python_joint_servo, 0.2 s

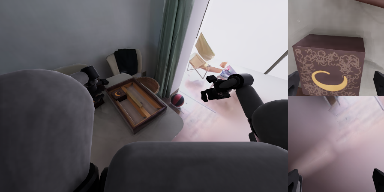R joints 1 42 15 -127 53 89 19, 491 -358 89, 45 -16 -88, 7 -97 22, 89. L joints -36 59 -37 -100 3 71 -49, 513 390 64, 13 15 -98, -62 -76 -20, 89. Torso joints 564. Base. Camera 61 62 543, 70 0 -72, 0 -100 0
right.servo_j([0.016, 0.733, 0.269, -2.214, 0.919, 1.560, 0.335])
right.gripper.move(0.089)
left.servo_j([-0.637, 1.027, -0.653, -1.747, 0.050, 1.235, -0.849])
left.gripper.move(0.089)
torso.move(0.564)
base.move(0.000, 0.000, 0.000)

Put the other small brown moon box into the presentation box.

left.servo_j([-0.637, 1.018, -0.653, -1.718, 0.037, 1.217, -0.849])
left.gripper.move(0.090)
